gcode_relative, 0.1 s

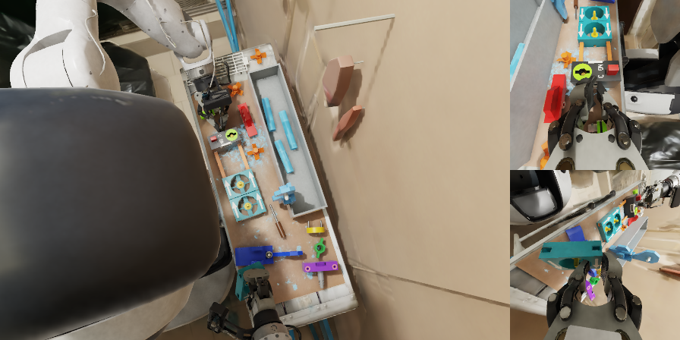R 192 -136 118, -5 76 -64, 30 62 72, 20. L 200 262 45, 7 -87 -49, -100 -8 0, 0. Camera 216 -62 1056, 5 18 -98, 97 -25 0

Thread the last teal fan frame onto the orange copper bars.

T1 G91 G1 X-2.3 Y7.1 Z0.7 A-1.8 B-5.7 C5.4 S0.0
